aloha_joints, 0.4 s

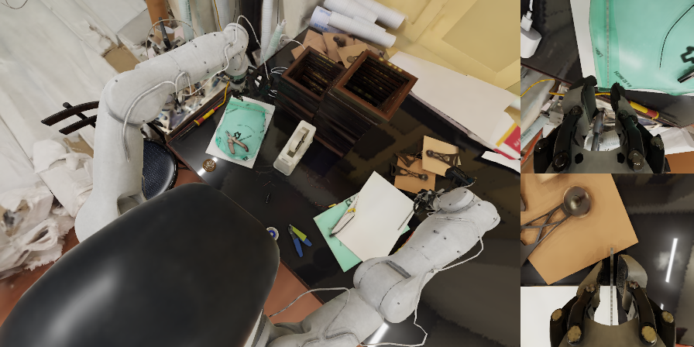R joints 1 -62 42 -18 -40 -6 69, 658 -475 17, 42 -5 -90, -13 -99 0, 17. L joints 143 65 -124 -53 -14 -56 -53, 569 328 84, 9 3 -99, -94 -34 -10, 17. Camera 179 -47 786, 23 16 -96, 59 -81 1
[2.502, 1.138, -2.162, -0.924, -0.249, -0.984, -0.926, 0.14, 0.019, -1.076, 0.736, -0.310, -0.692, -0.113, 1.206, 0.14]

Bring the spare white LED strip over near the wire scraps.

[2.502, 1.138, -2.162, -0.924, -0.249, -0.984, -0.926, 0.15, 0.014, -1.075, 0.737, -0.303, -0.691, -0.117, 1.199, 0.13]
